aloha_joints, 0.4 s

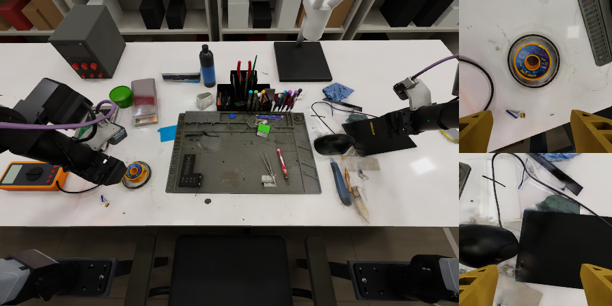R joints -11 90 63 -34 -14 -26, 380 -433 112, 50 14 -85, 31 -95 2, 69. L joints -22 79 61 -63 0 3, 239 303 117, 15 -6 -99, -42 -91 -1, 63. Camera 61 -3 542, 46 2 -89, 1 -100 -1
[-0.382, 1.376, 1.067, -1.102, 0.004, 0.049, 0.67, -0.189, 1.572, 1.103, -0.596, -0.239, -0.447, 0.74]

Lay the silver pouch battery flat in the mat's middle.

[-0.382, 1.376, 1.067, -1.102, 0.004, 0.049, 0.67, -0.357, 1.665, 1.215, -0.684, -0.377, -0.642, 0.75]
